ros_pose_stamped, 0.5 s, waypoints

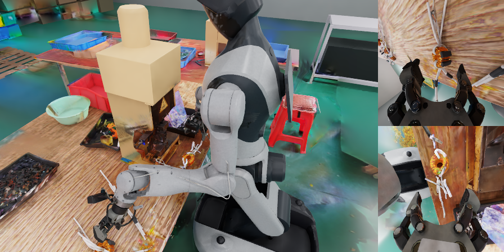R 195 -59 125, 8 42 -90, 98 -19 -1, 99. L 318 551 105, 27 51 -82, -17 -81 -56, 82. Camera -109 819 951, 28 -73 -63, -93 -37 1
right_pose: {position: {x: 0.1948, y: -0.0587, z: 0.1250}, orientation: {x: -0.754, y: -0.619, z: -0.168, w: 0.142}}
right_gripper: {position: 0.0990}
left_pose: {position: {x: 0.3176, y: 0.5508, z: 0.1046}, orientation: {x: -0.945, y: 0.124, z: -0.108, w: 0.283}}
left_gripper: {position: 0.0824}

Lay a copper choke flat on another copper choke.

right_pose: {position: {x: 0.1962, y: -0.1393, z: 0.1373}, orientation: {x: -0.733, y: -0.636, z: -0.183, w: 0.159}}
right_gripper: {position: 0.0985}
left_pose: {position: {x: 0.3132, y: 0.5741, z: 0.1219}, orientation: {x: -0.966, y: 0.107, z: -0.193, w: 0.132}}
left_gripper: {position: 0.1035}
